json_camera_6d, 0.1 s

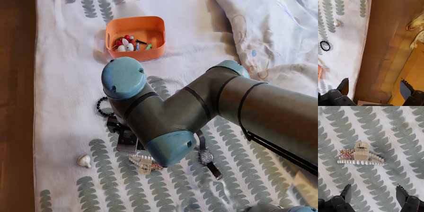R -57 85 696, 0 43 90, -99 -11 5, 78. L -384 59 336, -20 -3 98, -92 34 -18, 88. Camera 760, 0 -42 -91
{"right": {"position": [-0.057, 0.085, 0.696], "rotation": [-0.122, 0.896, -0.426, -0.992, -0.111, 0.051], "gripper": 0.078}, "left": {"position": [-0.384, 0.059, 0.336], "rotation": [0.326, 0.941, 0.091, -0.925, 0.337, -0.176], "gripper": 0.088}}

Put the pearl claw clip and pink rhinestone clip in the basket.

{"right": {"position": [-0.035, 0.136, 0.687], "rotation": [-0.150, 0.893, -0.425, -0.989, -0.136, 0.063], "gripper": 0.078}, "left": {"position": [-0.384, 0.059, 0.336], "rotation": [0.326, 0.941, 0.091, -0.925, 0.337, -0.176], "gripper": 0.088}}
